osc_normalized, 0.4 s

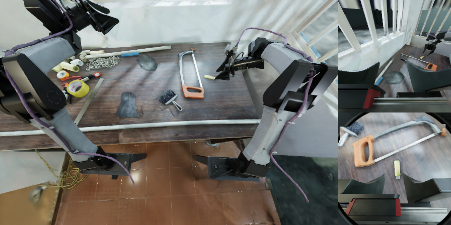R 507 -268 63, 21 81 -54, 96 -26 -3, 57. L 588 268 308, 62 -78 11, -78 -62 3, 87. Camera 65 1 571, 34 2 -94, 4 -100 -1

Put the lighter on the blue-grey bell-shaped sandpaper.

[0.027, -0.023, -0.063, 0.012, 0.001, -0.019, -0.32, 0.000, 0.000, 0.000, 0.000, 0.000, 0.000, -1.00]
